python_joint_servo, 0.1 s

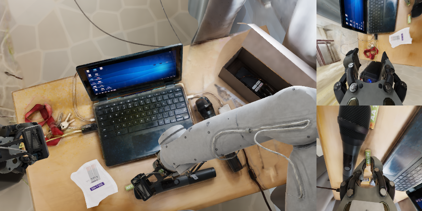R joints -156 72 128 -110 -18 -16 30, 282 -67 20, -8 18 -98, 94 34 -1, 12. L joints -44 -14 36 -116 33 -45 -23, 412 215 276, 32 -53 -79, -93 0 -38, 62. Camera 212 -29 1104, 24 -7 -97, -27 -96 0
right.servo_j([-2.722, 1.260, 2.231, -1.922, -0.317, -0.273, 0.515])
right.gripper.move(0.012)
left.servo_j([-0.769, -0.242, 0.630, -2.022, 0.577, -0.779, -0.404])
left.gripper.move(0.062)

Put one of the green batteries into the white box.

right.servo_j([-2.624, 1.217, 2.253, -1.983, -0.273, -0.311, 0.539])
right.gripper.move(0.000)
